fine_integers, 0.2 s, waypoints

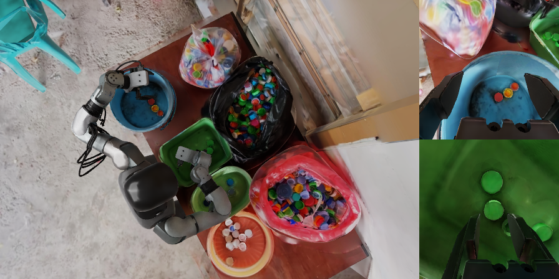R 176 36 40, -16 16 -97, 77 64 -2, 34. L 169 344 184, 65 -31 -69, -42 -91 1, 81. Camera 214 -11 1454, 4 6 -100, 88 -48 0
17631,3623,3985,-12422,-26506,-1145,3378,16899,34371,18423,26735,-5918,11363,8099

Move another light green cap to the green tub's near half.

17559,3658,1538,-12450,-26532,-1297,3468,16942,34324,18474,26762,-5857,11311,8176
